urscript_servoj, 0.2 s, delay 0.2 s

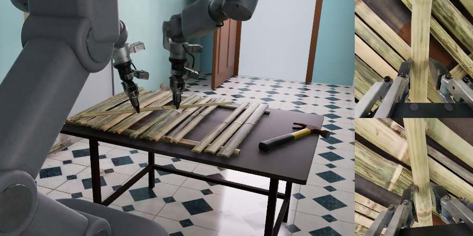R joints -9 60 -52 80 152 10 72, 437 -92 66, -1 2 -100, -73 -69 -1, 27. L joints 10 -57 70 -104 -95 39 -48, 324 20 66, 19 -18 -97, -67 -74 1, 29. Camera -796 -673 483, 86 40 -32, 43 -90 1
servoj([-0.1574, 1.0486, -0.9126, 1.3984, 2.6606, 0.1737, 1.2525]) # right
rq_move(177) # right
servoj([0.1805, -1.0016, 1.2247, -1.8194, -1.6526, 0.6795, -0.8347]) # left
rq_move(173) # left

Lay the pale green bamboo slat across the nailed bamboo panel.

servoj([-0.2897, 0.9218, -0.8169, 1.5772, 2.6747, 0.4699, 1.2399]) # right
rq_move(211) # right
servoj([-0.0080, -1.0149, 1.4295, -1.8162, -1.4611, 0.7112, -0.5264]) # left
rq_move(211) # left
